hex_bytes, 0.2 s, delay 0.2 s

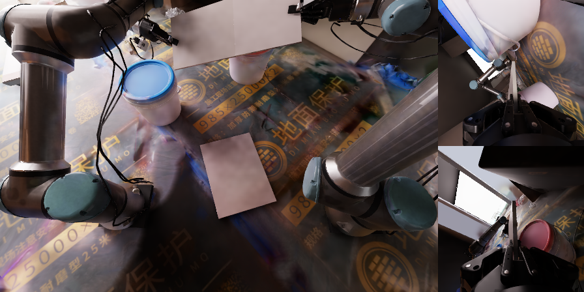R 239 340 663, -92 23 32, 36 83 43, 11. L -191 473 710, 85 6 -53, 25 84 49, 11. Camera 651, -2 90 43, 100 2 0

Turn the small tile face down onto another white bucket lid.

82E87B7B68257F988BFFF7C07FE8467F980077EFFE
